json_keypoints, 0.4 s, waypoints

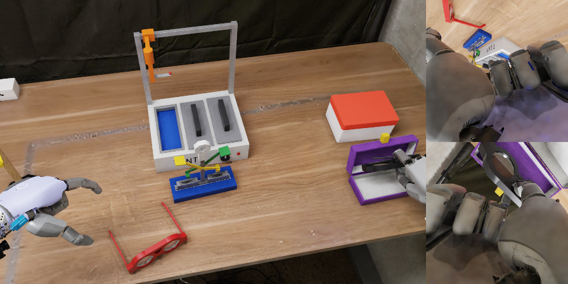R 456 -456 101, 71 -17 -68, -69 5 -73, 8, tips -57 -152 226, -55 -169 228, -30 -142 132, -9 -145 128, 10 -152 121. L 429 261 190, -8 -41 -91, 98 -19 0, 92, tips -69 121 215, -70 230 215, -24 158 120, -4 160 116, 15 165 107. Camera 37 98 885, 59 -13 -79, -22 -98 0
{"right": {"points": [370.6, -436.2, 182.8, 465.7, -456.7, 111.1, 446.2, -455.4, 90.5], "thumb": [-56.9, -152.2, 225.8], "index": [-55.5, -168.9, 227.6], "middle": [-30.1, -142.0, 132.0], "ring": [-9.4, -144.5, 128.3], "little": [9.8, -151.6, 120.6]}, "left": {"points": [437.7, 310.7, 299.2, 483.7, 250.5, 190.6, 373.6, 271.6, 190.1], "thumb": [-69.4, 120.6, 214.8], "index": [-70.4, 230.2, 215.4], "middle": [-24.5, 157.6, 119.8], "ring": [-3.6, 159.6, 116.1], "little": [15.4, 165.4, 107.4]}}

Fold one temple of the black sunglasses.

{"right": {"points": [369.4, -440.2, 162.5, 461.7, -461.4, 88.1, 448.0, -460.4, 73.5], "thumb": [-56.9, -152.1, 225.9], "index": [-55.4, -168.6, 227.4]}, "left": {"points": [437.9, 310.6, 298.4, 485.0, 249.9, 189.8, 372.5, 271.4, 189.4], "thumb": [-69.3, 120.8, 214.8], "index": [-70.2, 229.8, 215.5], "middle": [-24.5, 157.7, 119.7]}}
